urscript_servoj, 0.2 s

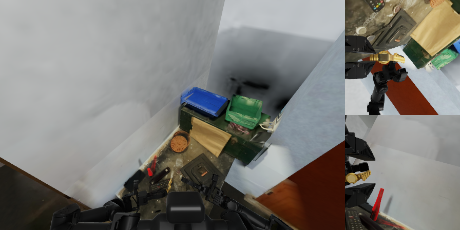R joints 29 -65 15 -136 -106 3 30, 300 -39 209, 39 90 18, 41 1 -91, 54. L joints -5 96 -59 -139 91 -14 -31, 235 84 159, 23 -96 -14, -60 -25 76, 17. Camera -61 54 1200, 70 -2 -71, -2 -100 1
servoj([0.5011, -1.1304, 0.2685, -2.3704, -1.8422, 0.0601, 0.5255]) # right
rq_move(128) # right
servoj([-0.0793, 1.6739, -1.0359, -2.4228, 1.5813, -0.2419, -0.5445]) # left
rq_move(215) # left

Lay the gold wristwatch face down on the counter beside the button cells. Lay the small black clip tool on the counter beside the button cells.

servoj([0.5163, -1.1399, 0.2582, -2.3694, -1.8283, 0.0494, 0.5374]) # right
rq_move(126) # right
servoj([-0.1006, 1.8241, -1.0134, -2.4319, 1.4511, -0.2008, -0.5331]) # left
rq_move(255) # left
